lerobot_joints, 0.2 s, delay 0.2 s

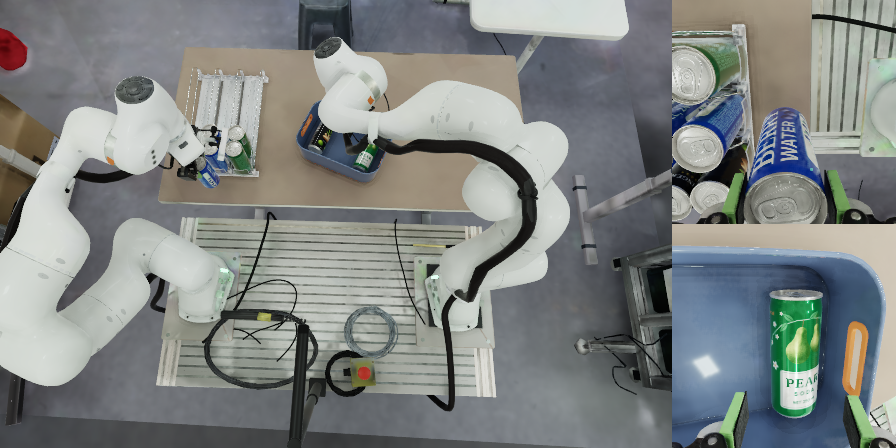R joints 7 11 38 -110 -14 102 73, 398 -82 120, -11 -29 -95, -35 -88 31, 65. L joints -25 -62 10 -157 9 98 70, 246 360 206, 3 0 -100, -100 -1 -3, 53. Camera -194 -26 1155, 29 1 -96, 3 -100 0
{"right_j1.pos": 7.4, "right_j2.pos": 11.0, "right_j3.pos": 37.6, "right_j4.pos": -110.1, "right_j5.pos": -14.0, "right_j6.pos": 102.0, "right_j7.pos": 73.1, "right_grip.pos": 79, "left_j1.pos": -24.6, "left_j2.pos": -61.8, "left_j3.pos": 9.7, "left_j4.pos": -157.5, "left_j5.pos": 8.8, "left_j6.pos": 98.0, "left_j7.pos": 69.8, "left_grip.pos": 64}

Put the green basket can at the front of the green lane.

{"right_j1.pos": 7.5, "right_j2.pos": 11.1, "right_j3.pos": 37.2, "right_j4.pos": -111.6, "right_j5.pos": -14.1, "right_j6.pos": 103.5, "right_j7.pos": 73.1, "right_grip.pos": 79, "left_j1.pos": -24.4, "left_j2.pos": -60.7, "left_j3.pos": 9.9, "left_j4.pos": -158.3, "left_j5.pos": 9.2, "left_j6.pos": 100.3, "left_j7.pos": 70.0, "left_grip.pos": 15}
